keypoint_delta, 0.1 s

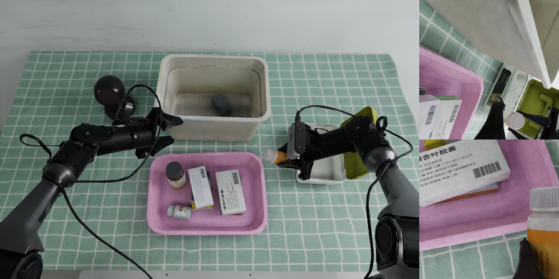R 192 734 329, -60 79 11, 17 -1 99, 36. L -93 652 367, 71 55 44, 41 -83 38, 58. Camera 862, 0 89 46, 100 0 0

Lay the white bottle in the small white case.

R533498501523516506520514494 L499505502501496503499503497
